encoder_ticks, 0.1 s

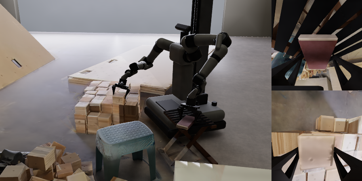R joints -18 46 -36 -132 -20 75 -52, 449 -128 283, 31 17 -93, 86 -46 21, 89. L joints -60 111 -90 -114 -63 -24 -22, 186 464 315, 19 15 -97, -63 78 -1, 88. Camera 972 1779 1050, -31 -89 -34, -95 33 0
1847,2566,1633,545,1823,2898,1459,89,1364,3312,1022,746,1331,1777,1802,88

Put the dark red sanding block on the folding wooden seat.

1840,2569,1635,540,1827,2903,1451,90,1364,3312,1022,746,1331,1777,1802,90
